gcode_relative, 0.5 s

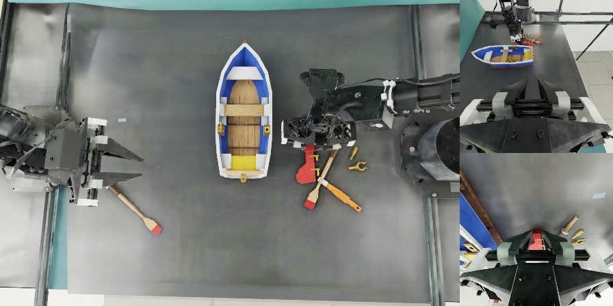R 15 -164 13, -13 2 -99, -2 -100 -2, 20. L -63 189 177, -3 -85 -53, -100 3 0, 22. Camera -149 -8 816, 18 3 -98, 2 -100 -3

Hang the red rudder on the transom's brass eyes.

T1 G91 G1 X0.2 Y-0.6 Z29.4 A0.0 B0.0 C0.0 S0.0
T2 G91 G1 X0.0 Y0.0 Z0.0 A0.0 B0.0 C0.0 S22.5
